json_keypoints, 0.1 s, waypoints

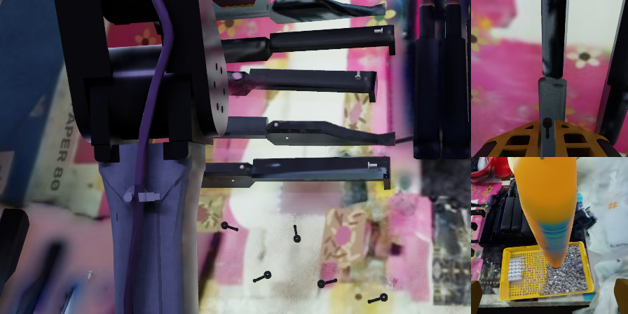R 191 -218 311, 83 0 -56, 0 -100 -1, 93. L 550 196 56, 23 0 -97, -97 -7 -23, 5. Camera -109 2 714, 55 22 -81, 12 -98 -18
{"right": {"points": [92.0, -218.4, 378.7, 191.3, -161.4, 311.9, 191.0, -274.3, 310.5]}, "left": {"points": [521.7, 196.2, 172.7, 537.2, 195.4, 53.1, 561.9, 197.1, 59.0]}}

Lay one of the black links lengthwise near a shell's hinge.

{"right": {"points": [91.9, -218.3, 378.8, 191.2, -161.2, 312.0, 191.0, -274.2, 310.6]}, "left": {"points": [524.3, 189.0, 164.7, 540.9, 188.6, 45.3, 562.6, 190.2, 50.4]}}
